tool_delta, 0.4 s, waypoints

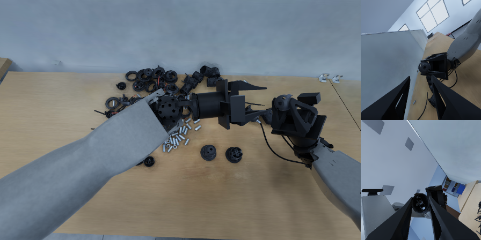R 231 321 190, -65 -67 35, -53 74 42, 35. L 177 314 194, 99 -1 10, 9 57 -82, 47. Base. Head 0 62. Camera 573, -1 91 42, 100 1 0

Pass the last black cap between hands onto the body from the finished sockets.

R500500500500500500489 L501513529499500499499 B500500500 E500500
